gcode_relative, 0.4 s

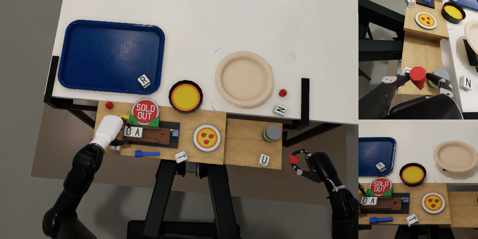R 371 -328 119, 18 71 -68, 96 2 27, 24, tips 0 100 182, 1 140 180, -8 100 123, -30 101 120, -51 110 120. L 409 265 84, 0 -49 -87, 100 -2 0, 45, tips 12 103 185, 12 161 185, 14 106 127, 37 110 123, 59 116 121. Camera 226 54 1233, 22 2 -98, 9 -100 0

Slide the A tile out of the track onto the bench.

T1 G91 G1 X0.0 Y0.0 Z0.0 A0.0 B0.0 C0.0 S9.4
T2 G91 G1 X6.6 Y-12.3 Z-2.3 A0.0 B0.0 C0.2 S51.7
